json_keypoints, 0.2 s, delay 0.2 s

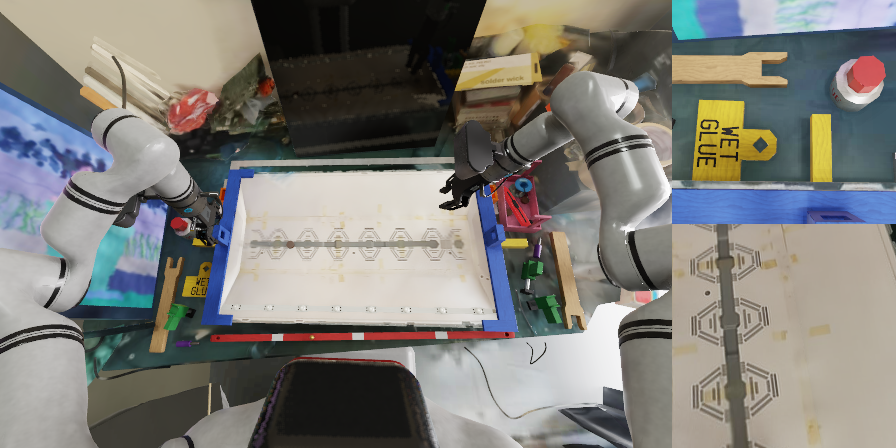R 442 -225 132, 3 31 -95, 99 -12 -1, 35. L 357 320 158, 0 15 -99, 100 0 0, 56. Camera 146 -4 750, 35 6 -94, 2 -100 -6
{"right": {"points": [438.4, -261.6, 245.8, 414.5, -221.6, 131.8, 469.4, -228.2, 131.4]}, "left": {"points": [357.2, 301.7, 277.0, 394.4, 320.3, 158.3, 318.9, 320.3, 158.6]}}

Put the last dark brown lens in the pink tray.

{"right": {"points": [410.6, -158.3, 237.0, 383.2, -99.1, 132.5, 438.5, -106.6, 128.7]}, "left": {"points": [357.1, 301.9, 277.0, 394.4, 320.5, 158.3, 318.7, 320.5, 158.7]}}
